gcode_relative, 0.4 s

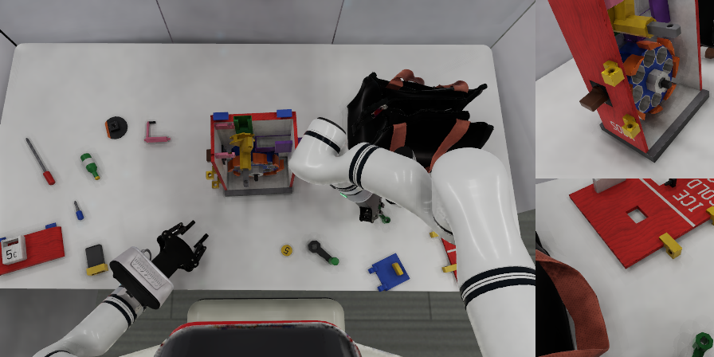R 297 -242 43, -11 -48 -87, -96 27 -2, 10. L 240 135 88, 66 -44 -61, -69 -68 -25, 31. Camera 147 -11 866, 25 0 -97, -1 -100 0

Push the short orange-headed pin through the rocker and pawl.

T1 G91 G1 X0.8 Y0.4 Z0.6 A0.0 B0.0 C0.0 S0.0
T2 G91 G1 X-8.9 Y10.9 Z-1.4 A-5.6 B12.3 C8.7 S31.1
